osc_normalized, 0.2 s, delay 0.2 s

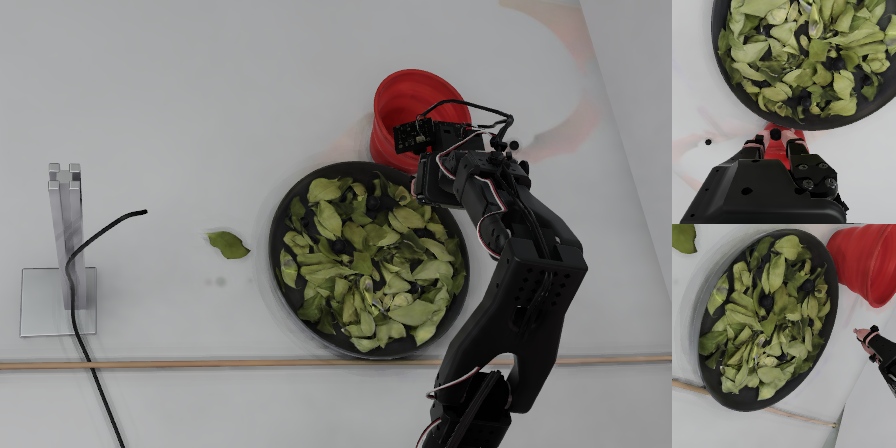R 282 -62 114, 31 -14 -94, 18 98 -8, 11. Camera -32 257 753, 38 -30 -87, -12 -95 27

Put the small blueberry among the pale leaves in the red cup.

[0.189, -0.015, -0.046, 0.017, -0.151, -0.067, 0.84]
